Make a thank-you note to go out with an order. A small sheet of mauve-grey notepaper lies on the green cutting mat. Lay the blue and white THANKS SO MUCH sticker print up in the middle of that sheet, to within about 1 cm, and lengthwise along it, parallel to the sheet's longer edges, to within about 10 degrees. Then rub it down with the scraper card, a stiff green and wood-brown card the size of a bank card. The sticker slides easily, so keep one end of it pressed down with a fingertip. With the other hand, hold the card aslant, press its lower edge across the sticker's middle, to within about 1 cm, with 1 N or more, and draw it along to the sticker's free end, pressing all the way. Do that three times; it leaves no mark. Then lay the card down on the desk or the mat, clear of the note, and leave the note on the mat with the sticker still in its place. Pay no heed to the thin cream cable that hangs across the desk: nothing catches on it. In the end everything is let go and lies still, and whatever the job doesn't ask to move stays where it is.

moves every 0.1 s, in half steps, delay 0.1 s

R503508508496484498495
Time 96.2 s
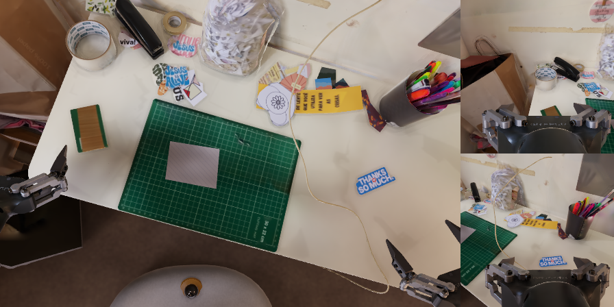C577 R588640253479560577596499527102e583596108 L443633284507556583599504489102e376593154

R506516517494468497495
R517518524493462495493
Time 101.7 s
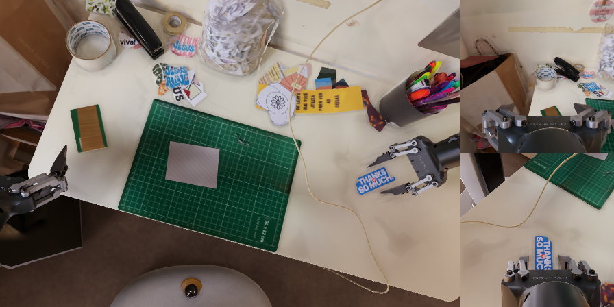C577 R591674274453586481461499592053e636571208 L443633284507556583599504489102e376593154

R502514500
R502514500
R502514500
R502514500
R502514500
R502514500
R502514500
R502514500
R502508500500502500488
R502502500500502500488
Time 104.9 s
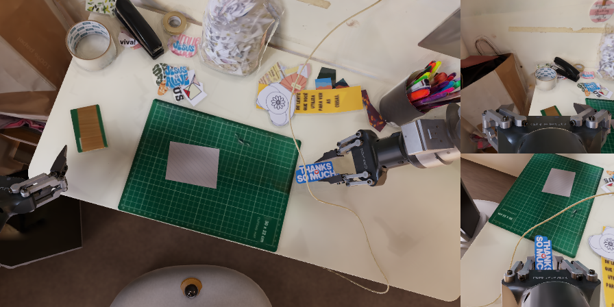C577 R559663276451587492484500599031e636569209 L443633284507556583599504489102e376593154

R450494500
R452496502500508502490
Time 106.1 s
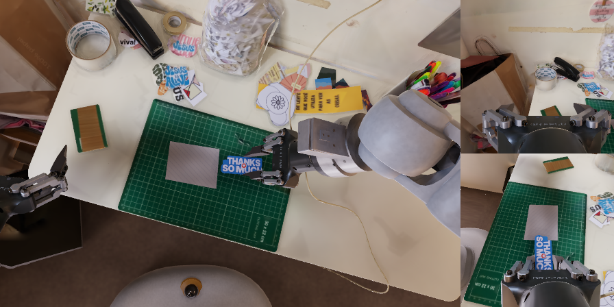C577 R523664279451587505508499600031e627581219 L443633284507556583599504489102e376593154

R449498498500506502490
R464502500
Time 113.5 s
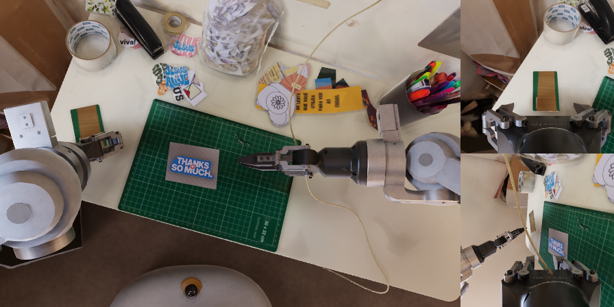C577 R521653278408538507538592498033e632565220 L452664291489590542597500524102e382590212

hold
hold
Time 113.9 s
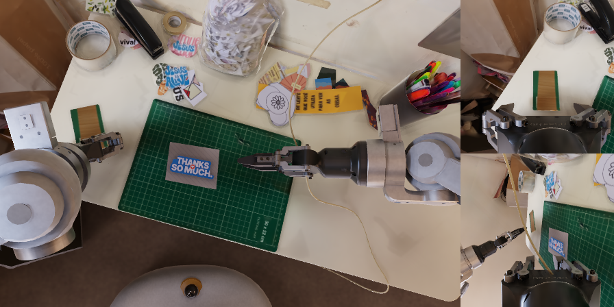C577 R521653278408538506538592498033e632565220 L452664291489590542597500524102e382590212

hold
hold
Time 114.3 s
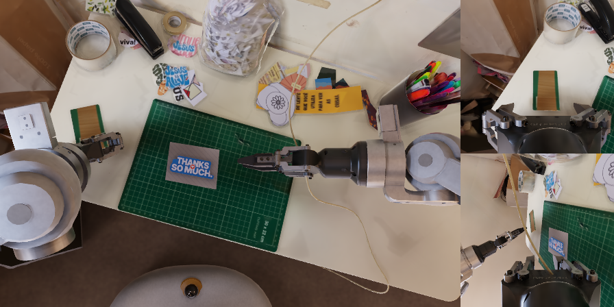C577 R521653278408538506538592498033e632565220 L452664291489590542597500524100e382589213

L498524531500500500475
L497528527500498500486
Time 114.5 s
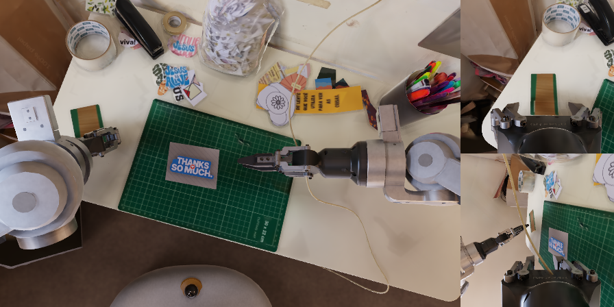C577 R521653277408538506538592498033e632565220 L453666294490590542597500524083e383590214

L497526512500498502492e504492514
L498524502e499488512
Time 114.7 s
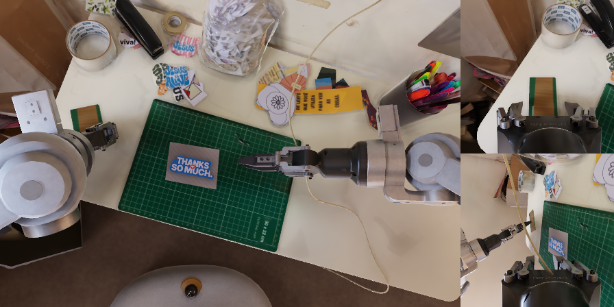C577 R521653277408538506538592498033e632565220 L452668296490590542597500525074e384590215

L496518500
L494516503
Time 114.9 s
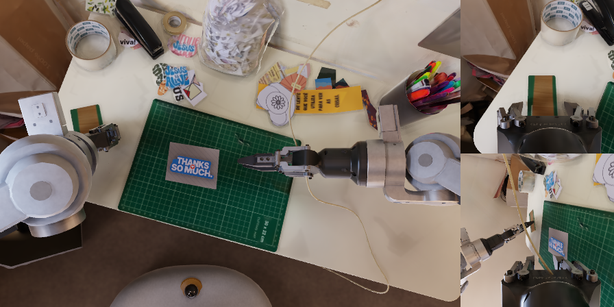C577 R521653277408538506538592498033e632565220 L453670296489590542597500525073e384589216

L498512502500500500489
L500510498500500500489
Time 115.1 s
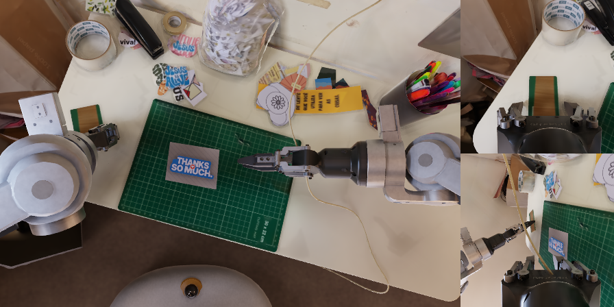C577 R521653277408538506538592498033e632565220 L452672297489590542597500525071e384589216

L500504498500500500473
L498506496498500500478e498492504
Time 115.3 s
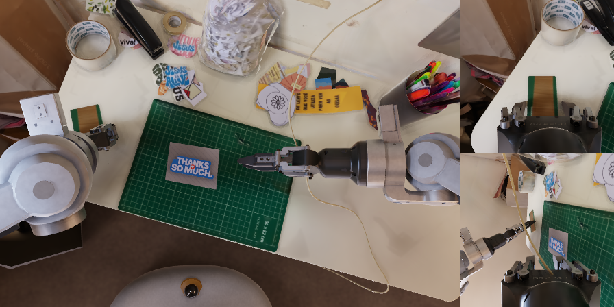C577 R521653277408538506538592498033e632565220 L453672297490590543597499525061e384590216

L496508497498500500485e498492504
L500500500500500500489
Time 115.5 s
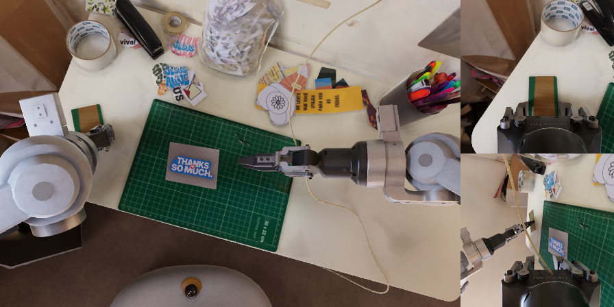C577 R521653277408538506538592498033e632565220 L453671297490590543597499525053e384589216

L500500500500500500489
L502502498500500500489
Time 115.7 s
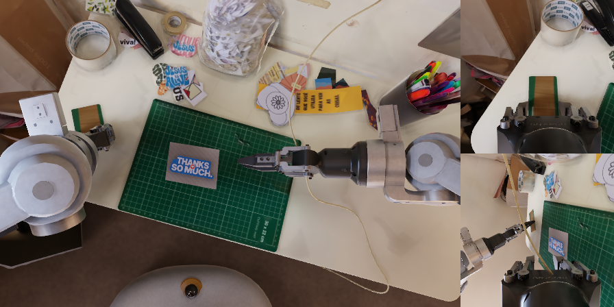C577 R521653277408538506538592498033e632565220 L453671297490590543597499525053e384588217

hold
hold
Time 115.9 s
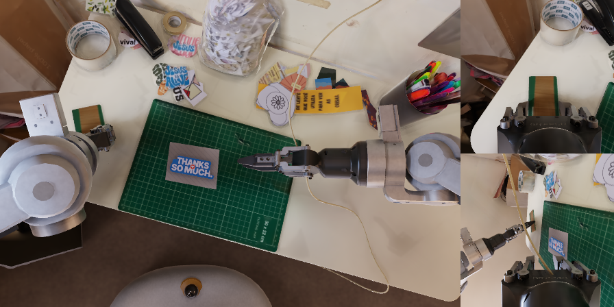C577 R521653277408538506538592498033e632565220 L453671297490590543597499525053e384588217

hold
L500492500
L500482500
L500470500
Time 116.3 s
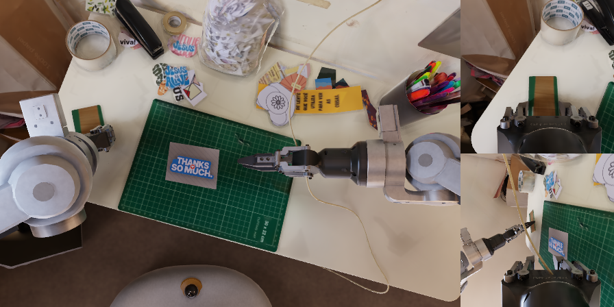C577 R521653277408538506538592498033e632565220 L453671296490590543597499525053e384588217

L500466502
L500480502
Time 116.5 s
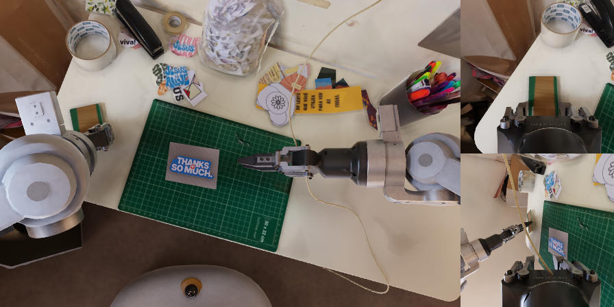C577 R521653277408538506538592498033e632565220 L453668296490590543597499525053e383587217

L500492502e497486506
Le497488506
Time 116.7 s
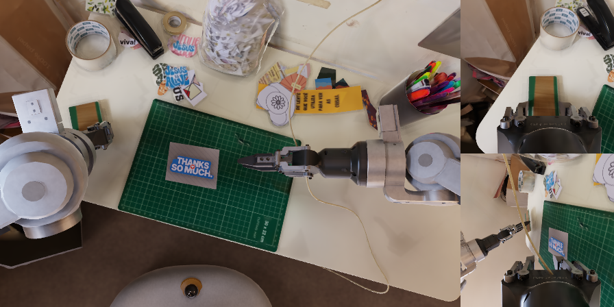C577 R521653277408538506538592498033e632565220 L453666296490590543597499525053e383587217

hold
hold
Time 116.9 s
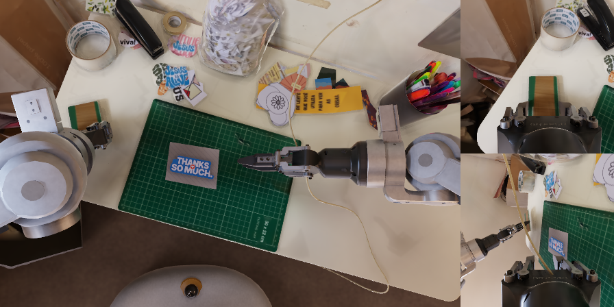C577 R521653277408538506538592498033e632565220 L453666296490590543597499525053e383586218

hold
L516486498502514500490
L532474494504528502490
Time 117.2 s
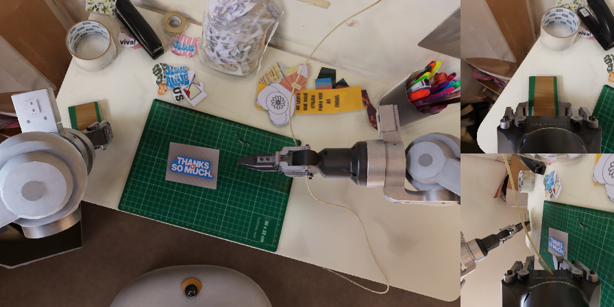C577 R521653277408538506538592498033e632565220 L453666296491590543597499523053e383585218

L535474492508536501490
Re495482513 L537482490508538501490
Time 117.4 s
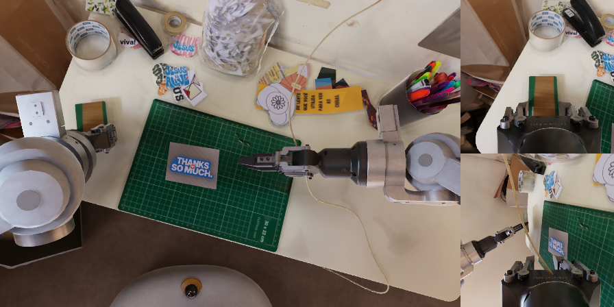C577 R521653277408538506538592498033e632565220 L456664296494589545599499515053e382584217

Re494478517 L531488486506538501490
L535486488506538499490
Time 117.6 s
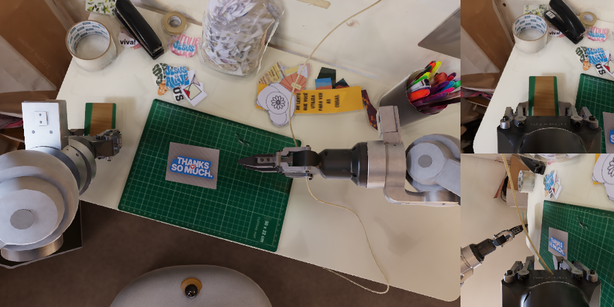C577 R521653277408538506538593497033e631564221 L461661295502587549600499498053e380582216

L531488488508538499490
L535490488508538499490
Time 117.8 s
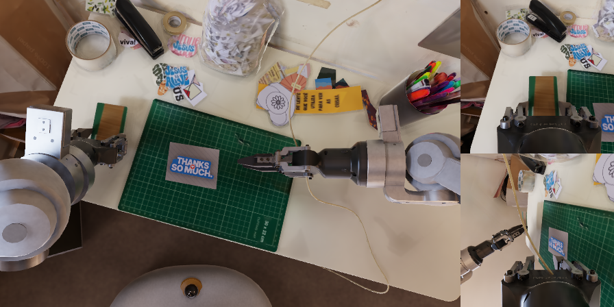C577 R521653277408538506538593498033e631563221 L465660294510586550599499483053e378580214

Re494478517 L533494486506538499490e486466498
Re492476519 L535494488506538499490e486462502
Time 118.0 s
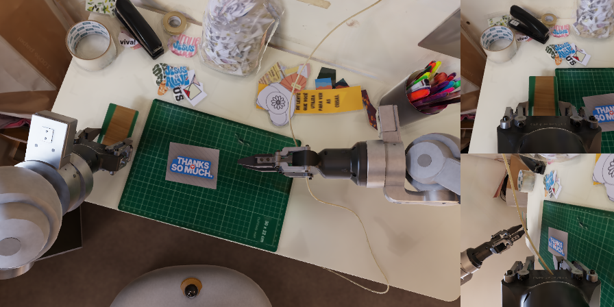C577 R521653277408538506538593498033e631563222 L469659292517584551595499469053e376578213

L529496490508536499490
L533496488506536497490
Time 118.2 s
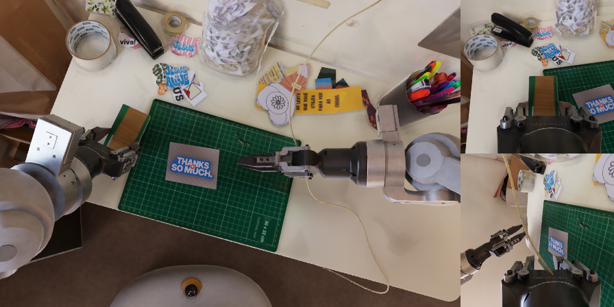C577 R521653277408538506538592498033e630561223 L473658291525583550590499456053e375574213

L529498486506536497490
Re492478517 L529498490506536497490e493466509
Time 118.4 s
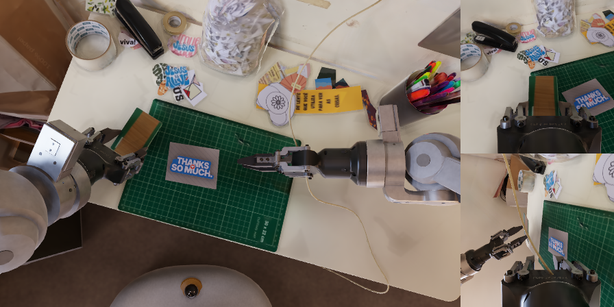C577 R521653277408538506538592498033e630561223 L476658290531582549585499447053e374573212

Re490476519 L527502489504536498490e496464515
L530498494506536497490
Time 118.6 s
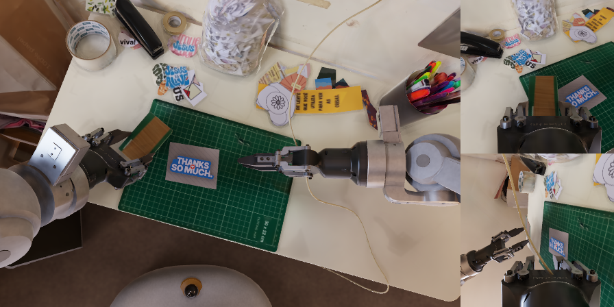C577 R521653278408538507537593498033e629560225 L480657288539580545576499436054e373570213

L527502493505536495490
L529502492505536495490
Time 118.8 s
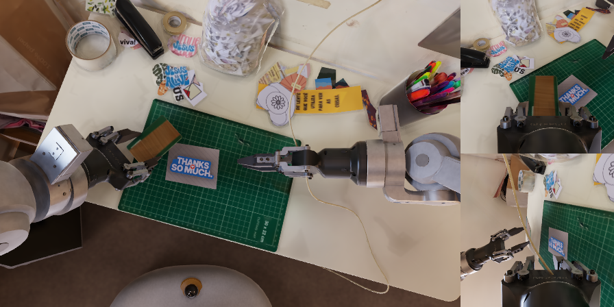C577 R521653277408538506538592498033e629559226 L485657286549578540564499423054e373567214

Re492480515 L528502495505536495490
Re490478519 L532500494503536494490e514480531
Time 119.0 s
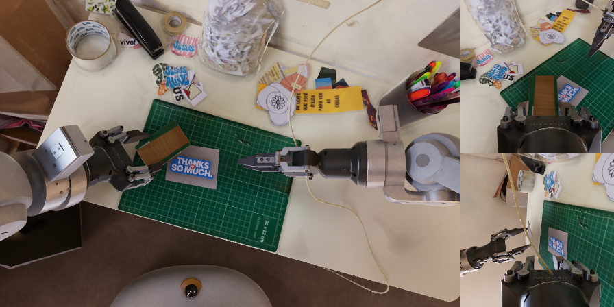C577 R521653277408538506538593498033e629558226 L489656285556576534552500415054e374566216

L528504497503536496490e516480534
L528504497503536496490
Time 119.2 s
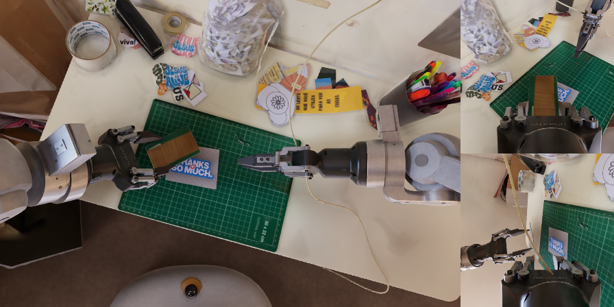C577 R521653277408538506538592498033e628557228 L493656283562574526540499408054e375564219

L528504497503536494490
L528504499503536494490
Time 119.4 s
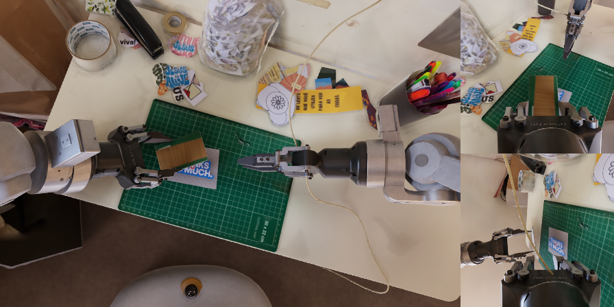C577 R521653277408538506538592498033e628557228 L496656282567572518526500403054e377564222

Re490480517 L528504499502534496490
Re488480518 L530504498502536496490
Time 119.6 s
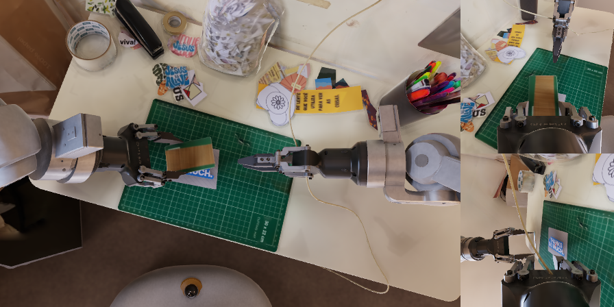C577 R521653278408538506538593498033e627556228 L500656280571570509513500401054e380564226

L542504499502530496490
L550506500502522496490
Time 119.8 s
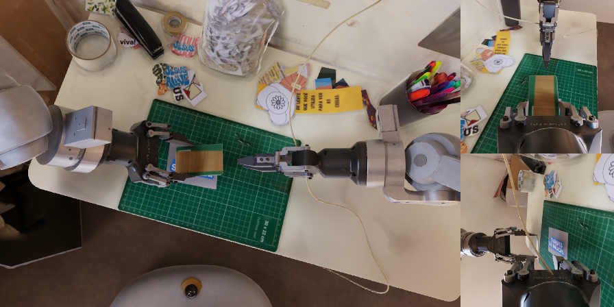C577 R521653277408538506538592498033e626555230 L504656279573568500499500400054e384564231

R492504499 L544498497502512498490
R482508500 L528496501
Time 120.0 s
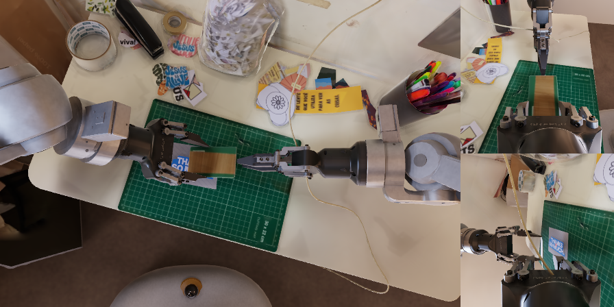C577 R521653278408538506538592498033e626555230 L509656278574567495492500400054e388565234

R476510499e479494527 L524492501e509510507
R476508499e477494527 L530486500e511510507
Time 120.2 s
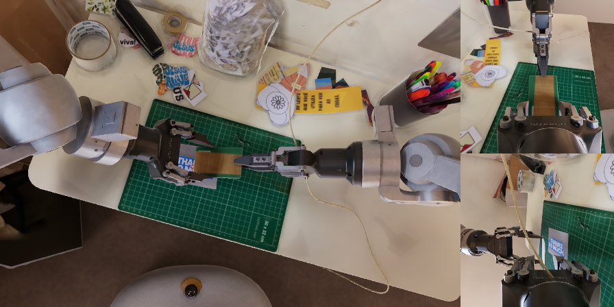C577 R519654278408538507538593498033e625555231 L512656279573568495492501400054e389566236

R486506500500500498468 L518492498
R496502500500500500468 L506498499
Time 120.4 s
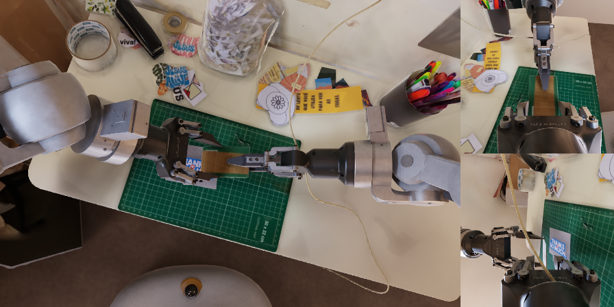C577 R517655278408538506538592498027e623555233 L515654279574568495492501400054e390567236

R500500500500500500479
hold
